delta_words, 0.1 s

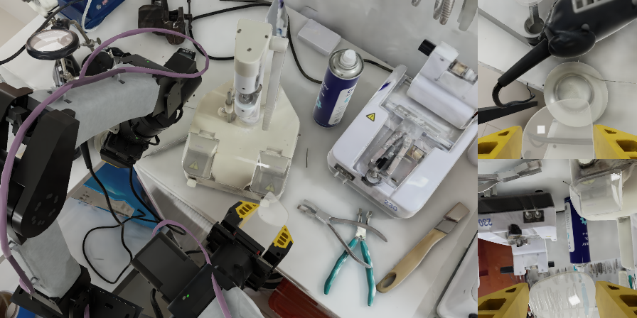R 42 685 179, 54 42 73, -78 -7 62, 46. L -219 770 352, -54 84 12, 28 5 96, 50. Camera 831, 0 92 38, 100 0 0

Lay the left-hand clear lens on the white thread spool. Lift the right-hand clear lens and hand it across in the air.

R right 0 close 4 L left 1 up 9 away 11 tipaway 3 tipleft 1 close 3
